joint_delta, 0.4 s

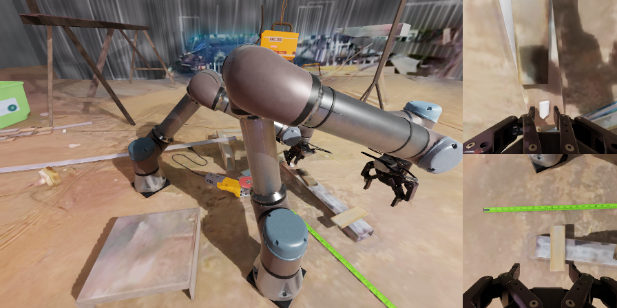R joints 45 -102 123 -110 -90 -20, 360 -533 192, 0 0 -100, 41 91 0, 87. L joints 33 -46 70 -109 -75 -107, 574 -137 60, 18 22 -96, -77 64 0, 36. Camera -363 -475 670, 66 55 -51, 64 -77 0

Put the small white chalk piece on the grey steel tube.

R500500500500500500501 L501472481546500501509
